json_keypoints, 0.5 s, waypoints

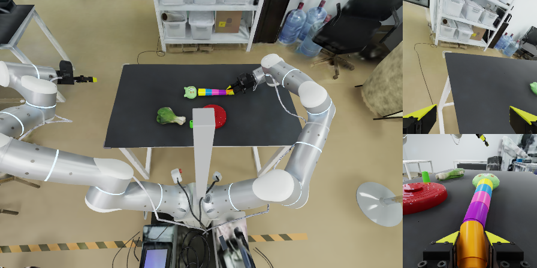R 711 -226 19, -23 88 -42, 97 26 0, 29. L 618 595 216, 57 -49 -66, -32 -87 37, 85. Camera -182 -13 1023, 49 -2 -87, -1 -100 1
{"right": {"points": [739.3, -330.9, 69.8, 687.4, -232.1, 19.3, 735.0, -219.3, 19.4]}, "left": {"points": [550.4, 653.8, 295.9, 601.6, 549.3, 235.9, 635.1, 640.8, 196.9]}}

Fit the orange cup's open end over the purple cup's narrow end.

{"right": {"points": [718.7, -329.8, 69.5, 698.7, -222.5, 18.4, 718.6, -220.7, 18.5]}, "left": {"points": [550.4, 653.8, 295.9, 601.6, 549.2, 235.9, 635.2, 640.7, 196.9]}}
